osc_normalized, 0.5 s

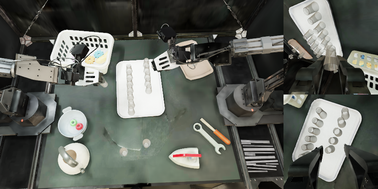R 131 -93 184, 38 42 -82, 45 -86 -23, 45. L 76 146 164, 33 -48 -81, 27 87 -41, 32. Camera -295 -3 842, 41 -2 -91, -5 -100 0

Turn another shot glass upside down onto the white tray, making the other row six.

[0.294, -0.189, 0.311, 0.259, -0.197, 0.386, -0.50, 0.348, -0.236, 0.339, -0.322, 0.115, -0.087, 0.12]
